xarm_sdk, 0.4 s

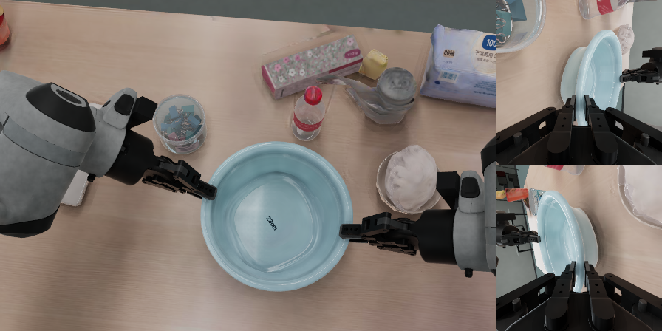R 305 -169 82, 9 82 -57, -13 -56 -82, 12. L 359 69 82, -18 -80 -58, -14 -56 82, 11. Camera 142 -16 883, 31 2 -95, 6 -100 0
right.set_servo_cartesian([305.3, -169.4, 82.1, -124.7, 3.0, -8.6])
right.set_gripper_position(115)
left.set_servo_cartesian([359.5, 69.1, 81.7, 125.2, -0.5, -13.0])
left.set_gripper_position(114)

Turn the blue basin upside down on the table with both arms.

right.set_servo_cartesian([300.9, -173.8, 135.2, -111.0, 1.2, -10.0])
right.set_gripper_position(0)
left.set_servo_cartesian([355.6, 70.3, 135.2, 111.2, 0.0, -12.7])
left.set_gripper_position(1)
